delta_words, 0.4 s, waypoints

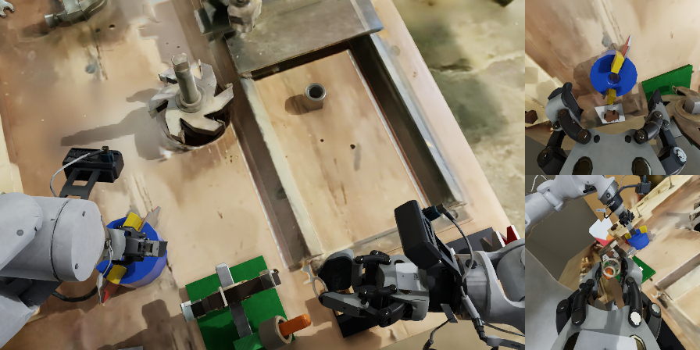R 77 601 61, -100 8 1, 6 55 83, 32. L -205 697 128, 1 99 15, 100 0 -6, 119. Camera 798, 0 95 32, 100 0 0

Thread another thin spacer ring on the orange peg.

R right 8 down 11 near 23 tipnear 1 cw 1 tipleft 3 close 4 L right 0 tipaway 0 open 1
